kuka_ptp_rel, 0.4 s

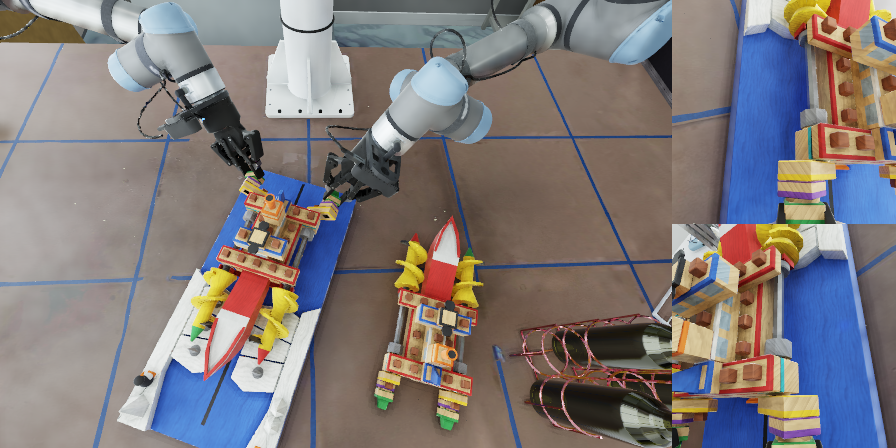R joints 18 -76 109 -51 75 103, 398 -127 123, 50 38 -78, -28 -78 -56, 32. L joints -33 -123 -90 -134 -111 -63, 465 49 123, 17 -52 -84, -31 -83 46, 32. Camera 795 8 705, -42 7 -91, 6 100 5

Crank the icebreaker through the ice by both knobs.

R: PTP_REL {A1 0.44, A2 2.78, A3 -5.65, A4 2.90, A5 0.44, A6 -0.14}
R: GRIP(0.2)
L: PTP_REL {A1 1.33, A2 -2.38, A3 5.27, A4 -3.00, A5 1.29, A6 -0.33}
L: GRIP(0.1)
